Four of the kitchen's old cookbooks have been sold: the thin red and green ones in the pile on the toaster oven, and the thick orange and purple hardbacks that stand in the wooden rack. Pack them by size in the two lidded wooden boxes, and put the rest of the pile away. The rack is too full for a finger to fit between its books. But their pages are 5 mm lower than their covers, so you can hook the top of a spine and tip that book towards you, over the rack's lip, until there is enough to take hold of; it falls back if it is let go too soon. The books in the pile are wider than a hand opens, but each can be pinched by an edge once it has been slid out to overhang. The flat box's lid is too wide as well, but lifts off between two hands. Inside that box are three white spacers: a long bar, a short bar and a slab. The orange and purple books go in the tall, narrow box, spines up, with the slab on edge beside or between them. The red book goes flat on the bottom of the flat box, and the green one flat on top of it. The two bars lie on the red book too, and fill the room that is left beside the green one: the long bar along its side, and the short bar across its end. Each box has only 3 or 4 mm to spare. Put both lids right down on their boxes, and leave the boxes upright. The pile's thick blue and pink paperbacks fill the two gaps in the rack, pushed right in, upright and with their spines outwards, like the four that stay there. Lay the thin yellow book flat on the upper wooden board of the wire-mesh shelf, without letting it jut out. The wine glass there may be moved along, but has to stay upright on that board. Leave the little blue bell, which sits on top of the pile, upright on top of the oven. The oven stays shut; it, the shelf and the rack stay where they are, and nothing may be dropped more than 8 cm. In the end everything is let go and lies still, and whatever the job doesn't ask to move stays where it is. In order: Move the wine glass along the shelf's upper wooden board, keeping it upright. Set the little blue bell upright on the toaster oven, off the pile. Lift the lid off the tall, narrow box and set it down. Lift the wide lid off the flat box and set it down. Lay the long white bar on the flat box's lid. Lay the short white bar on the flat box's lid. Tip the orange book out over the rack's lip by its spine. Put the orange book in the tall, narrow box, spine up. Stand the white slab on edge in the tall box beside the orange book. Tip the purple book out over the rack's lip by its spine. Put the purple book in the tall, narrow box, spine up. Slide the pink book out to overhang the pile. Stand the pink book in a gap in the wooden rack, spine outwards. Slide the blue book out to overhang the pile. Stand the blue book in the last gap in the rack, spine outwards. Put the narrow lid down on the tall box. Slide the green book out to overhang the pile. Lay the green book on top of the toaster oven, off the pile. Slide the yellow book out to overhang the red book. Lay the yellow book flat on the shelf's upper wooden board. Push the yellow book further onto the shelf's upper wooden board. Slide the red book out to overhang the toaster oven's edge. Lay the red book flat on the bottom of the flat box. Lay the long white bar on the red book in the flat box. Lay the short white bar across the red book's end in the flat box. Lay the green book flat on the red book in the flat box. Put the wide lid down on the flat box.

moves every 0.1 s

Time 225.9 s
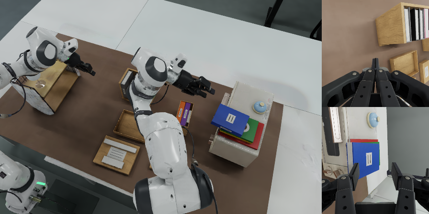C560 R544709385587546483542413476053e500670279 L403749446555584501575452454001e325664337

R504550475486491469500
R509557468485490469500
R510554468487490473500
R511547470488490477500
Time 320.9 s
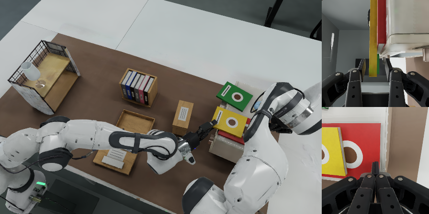C560 R605731353484598508589518458000e530667265 L555742369580500560501600500039e392712333

L499499499501500500460
L499499499501500500460
L499499499501500500461
L499499499500500500478
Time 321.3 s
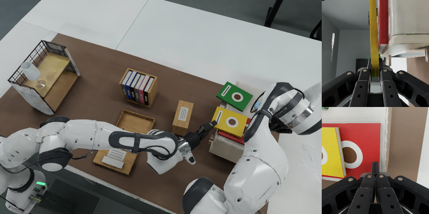C560 R605731353484598508589518458000e530667265 L555741369580499560501600500013e391711333

L499502499500500501486
L499501500500500500486
L499501500500500500487
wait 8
L492494502
L485487504
L470484506498497500490
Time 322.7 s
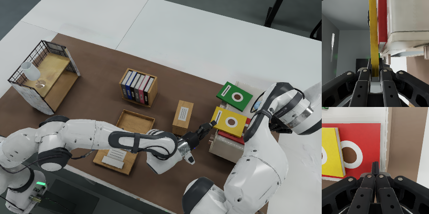C560 R605731353484598508589518458000e530667265 L554741370580500560500600500013e390709333

L458480507496493500490
L459479506496493499490
L454480504496491499490
L450483504495489498490
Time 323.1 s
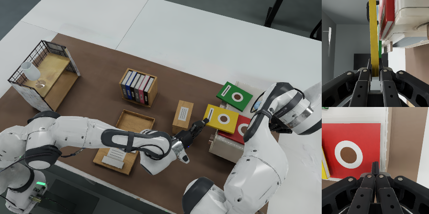C560 R605731353484598508589518458000e530667265 L544739372575503566499600497013e385699332

L445486504494487498490
L455487501495490498490
L455486498495490498490
L453485498495489498490
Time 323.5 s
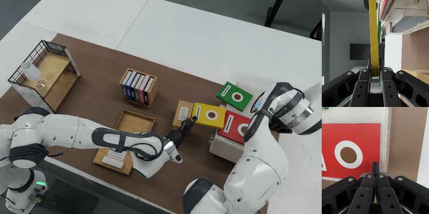C560 R605731353484598508589518458000e530667265 L531738374567507574499600491013e378689330

L449485498494487497490
L459485496496490497490
L458484495496490497490
L456484496496489497490
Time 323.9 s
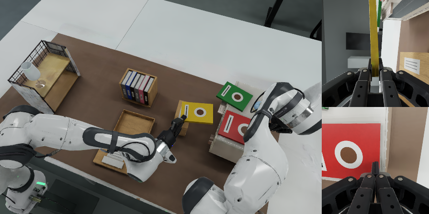C560 R605731353484598508589518458000e530667265 L518737375558511581501599486013e371683328

L451484497495487497490
L461484496496490497490
L460483495496491497490
L458483496496490497490
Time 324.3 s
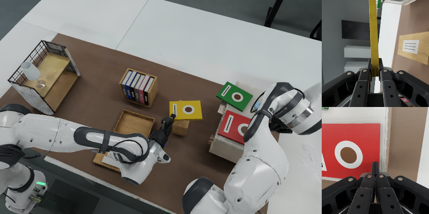C560 R605731353484598508589518458000e530667265 L505736376547515587503598481013e365678326

L453484497495488497490
L462484495496491497490
L461483494496491497490
L459483495496490497490
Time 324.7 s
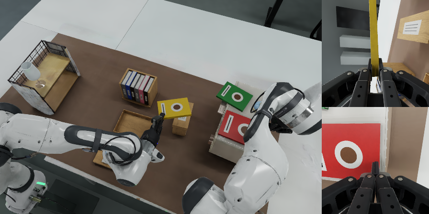C560 R605731353484598508589518458000e530667265 L495736377538520590505597477013e360674325

L454483496496488497490
L464483495497491497490
L463483495497491497490
L460483495496490497490
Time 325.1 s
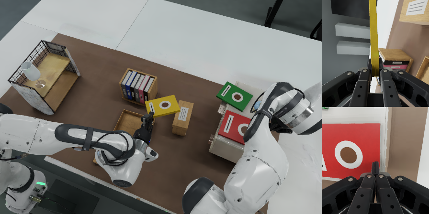C560 R605731353484598508589518458000e530667265 L482734378527524593508596473013e354670324

L455483496495488497490
L465483495497491497490
L464482495497491497490
L461483495497490497490
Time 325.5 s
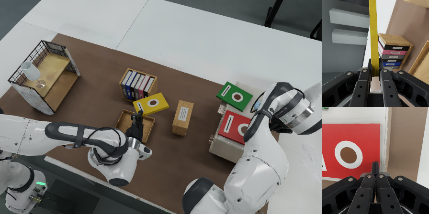C560 R605731353484598508589518458000e530667265 L468733379514530594512594469013e347667322

L456484495496489497490
L466484495497492497490
L465484496497492497490
L462484498497491497490
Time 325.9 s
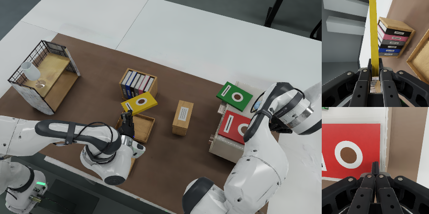C560 R605731353484598508589518458000e530667265 L456732379504534594516593465013e342665321

L457485500497489498490
L467485500498492498490
L467485502498492498490
L464486504498491498490
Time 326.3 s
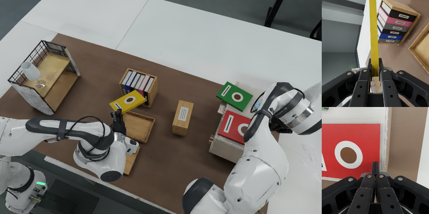C560 R605731353484598508589518458000e530667265 L444732380493538592519591464013e336664320

L459487506498490499490
L456488509499489499490
L455488511499490500490
L456489512500490500490
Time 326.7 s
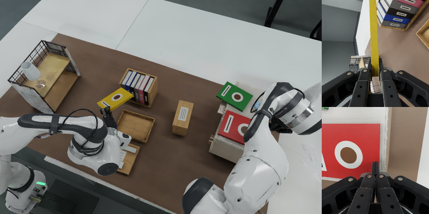C560 R605731353484598508589518458000e530667265 L430732384481540589523591464013e331663319

L457490514501491500490
L458491516501491500490
L460492517502491500490
L461493519502491501490
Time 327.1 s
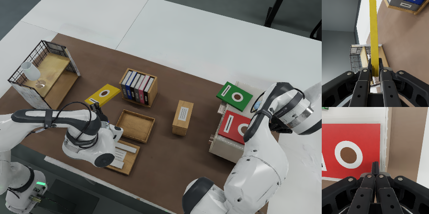C560 R605731353484598508589518458000e530667265 L416733389470540587524591466013e326662319

L462494521503492501490
L463495521504492501490
L464496523505493502490
L466496525506493502490
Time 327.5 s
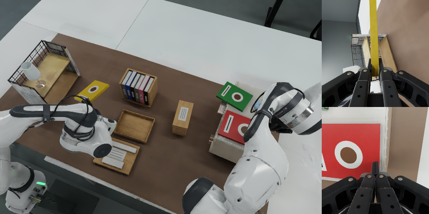C560 R605731353484598508589518458000e530667265 L403735396459538583523592469013e323662319

L468496528507494503490
L470495531509495503490
L473495535510497504490
L474495536511497505490
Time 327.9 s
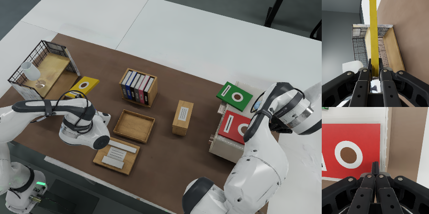C560 R605731353484598508589518458000e530667265 L391739405450533580520594474013e323662320

L485492527510499503490
L488494528510499503490
L489495531510500504490
L487498537511499506490
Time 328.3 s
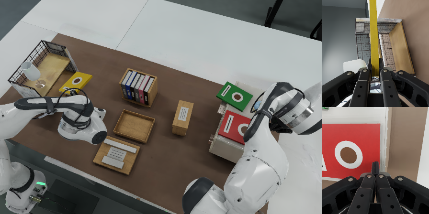C560 R605731353484598508589518458000e530667265 L382740412446526580517596480013e323662321

L492498533510500505490
L492501534510499505490
L492501536510499506490
L489502540511499506490
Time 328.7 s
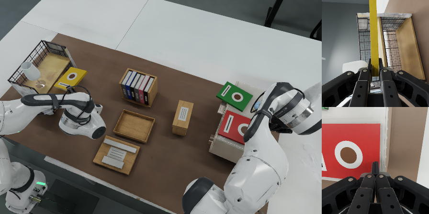C560 R605731353484598508589518458000e530667265 L375743421441519578512598485013e326662324

L493500534510499505490
L492500535510499506490
L491500536510499506490
L489500540511499507490
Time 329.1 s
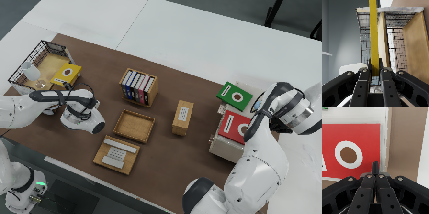C560 R605731353484598508589518458000e530667265 L367746429437511577507599491013e331663328

L494499534510500506490
L492501535509500506490
L492502534509500505490
L492501534509500505490
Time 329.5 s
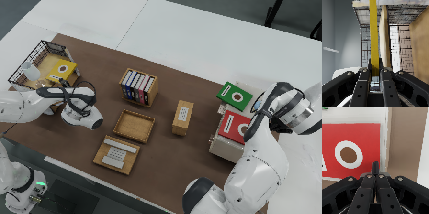C560 R605731353484598508589518458000e530667265 L359750437434504575501600496013e335665333

L498498529508501504490
L500499525507502503490
L503498521506503501490
L504498519506503501490
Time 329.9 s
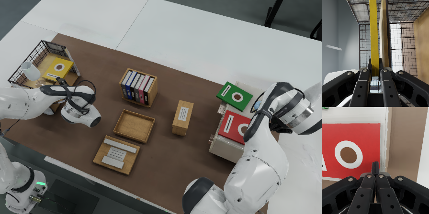C560 R605731353484598508589518458000e530667265 L353752441432501573499600498013e337666336

L504498518505503500490
L505498517505504500490
L509497515504504500490
L511499514504505500490
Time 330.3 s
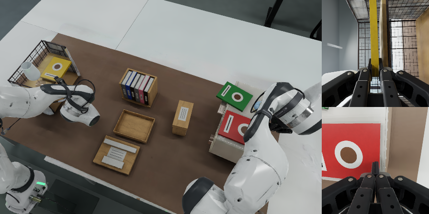C560 R605731353484598508589518458000e530667265 L350753443431499572498600499013e338666338

L513502513504505500490
L514504513504505500490
L513506513504505500490
L514504513503505500490
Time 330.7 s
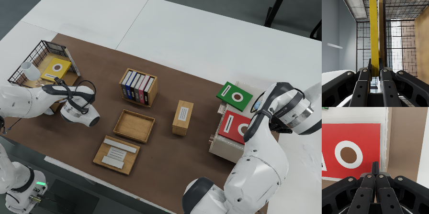C560 R605731353484598508589518458000e530667265 L350755442431499572498600499013e339667338

L514501514503505500490
L514498513503505499490
L514497513503505499490
L514497513503505499490
L514497513503505499490
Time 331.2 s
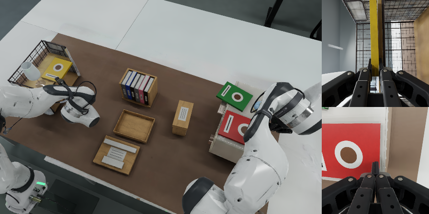C560 R605731353484598508589518458000e530667265 L350756443432498573498600500013e339667339

L512498511503503499490
L510498508
L508499505
L506499503
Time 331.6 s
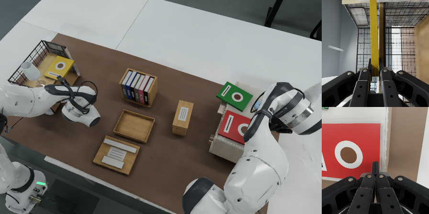C560 R605731353484598508589518458000e530667265 L353755446434498575499600502013e340667340

L503499501
hold
L498498499
L498498498
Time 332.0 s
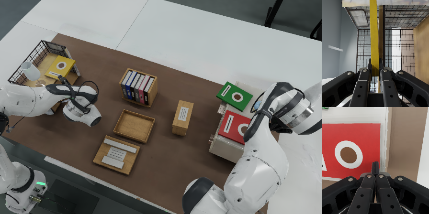C560 R605731353484598508589518458000e530667265 L354756446434498575499600502013e341668340

L498498498
L499498498
L499498498
L499498498
L499499498
hold
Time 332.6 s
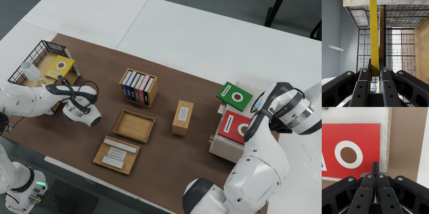C560 R605731353484598508589518458000e530667265 L354755446434497575499600503013e341668340

hold
hold
L499500499500500500523
L499500499499500500523
L499500499499500500523
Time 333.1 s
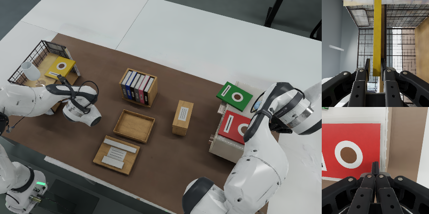C560 R605731353484598508589518458000e530667265 L354755446434497575498600503029e341668340

L499501499499500500513
hold
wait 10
L510500489
L519500479
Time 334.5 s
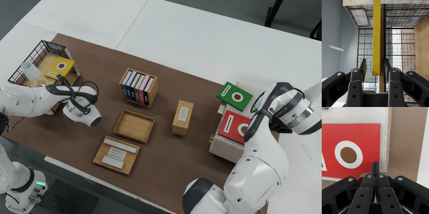C560 R605731353484598508589518458000e530667265 L354756445434497575499600502036e341668340

L525501475499498499494
L528499475499496498494
L523497491497490496480
L519496507496484493485
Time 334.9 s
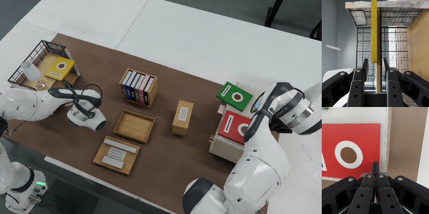C560 R605731353484598508589518458000e530667265 L361756438432502573502600499023e342668339

L515496523494478491474
L514499532493475490487
L513503536493475491485
L511508535494477493495
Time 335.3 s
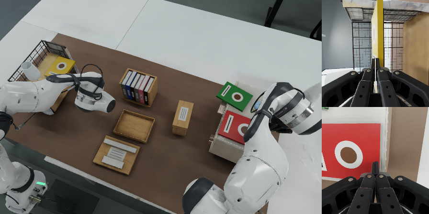C560 R605731353484598508589518458000e530667265 L364752445420517558516599493002e345670342

L511510530495479495500
L509512520497485498500
L509511516497487499500
L508509513497489499500
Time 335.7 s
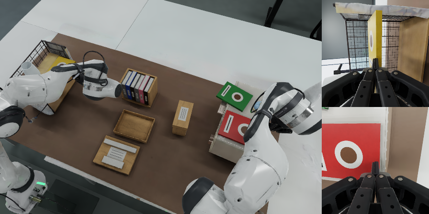C560 R605731353484598508589518458000e530667265 L366753451415524546522597491000e351674349

L506507512497489499500
L505505513498489498500
L504505513498489498500
L504506513497489498500
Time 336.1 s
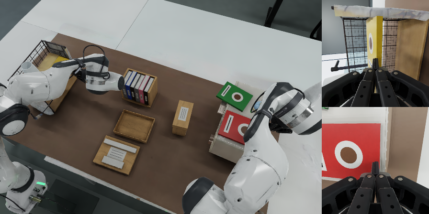C560 R605731353484598508589518458000e530667265 L367752453413528540526596490000e353677352

L504508511497490499500
L503509509498492500500
L502509506499493502500
L502509504499495502500
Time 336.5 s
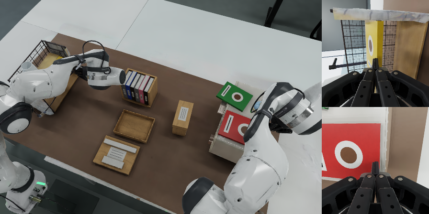C560 R605731353484598508589518458000e530667265 L368752455412530536529595490000e354679354

L501509502500495502500
L501508502500496502500
L501507502500496502500
L501506503
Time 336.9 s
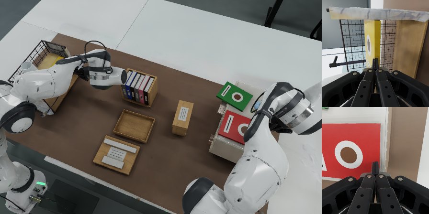C560 R605731353484598508589518458000e530667265 L368754455410529533528596490000e356680355

L501504502
hold
hold
L500497498
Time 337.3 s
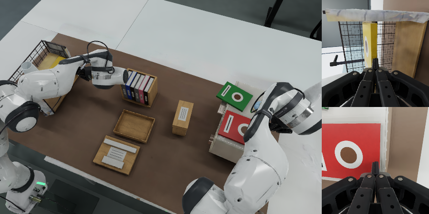C560 R605731353484598508589518458000e530667265 L368755456409528531527596491000e358682357

L499497498
L499498498
L499498497
L499498497
L499498497
L499498497
L499499498
